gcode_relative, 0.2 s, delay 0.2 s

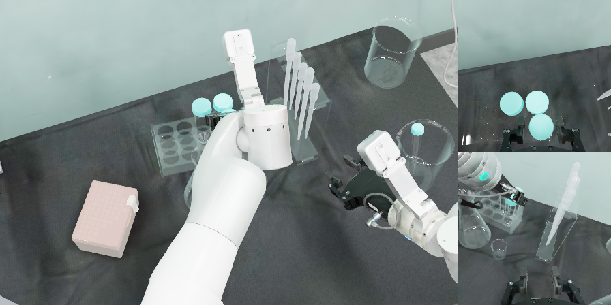R 482 -127 163, 86 24 -46, 36 -91 19, 34. L 663 4 129, 69 -1 -73, -9 -99 -7, 44. Camera 58 201 1048, 50 -16 -85, -31 -95 0

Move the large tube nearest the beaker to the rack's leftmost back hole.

T1 G91 G1 X0.0 Y0.0 Z0.0 A0.0 B0.0 C0.0 S34.3
T2 G91 G1 X0.1 Y0.6 Z1.4 A0.3 B-0.3 C0.1 S0.0
